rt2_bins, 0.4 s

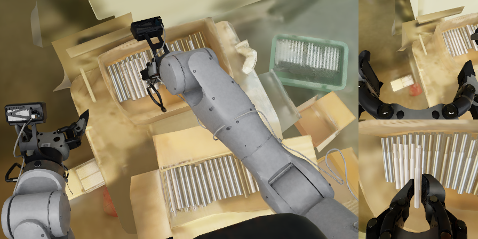R 541 14 96, 35 29 -89, 12 -96 -27, 11. L 457 233 245, 81 -15 -56, -16 -99 2, 121. Camera 227 28 1170, 16 -4 -99, -26 -97 0

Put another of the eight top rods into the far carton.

0 130 128 102 128 128 128 255 128 128 128 128 128 128 0
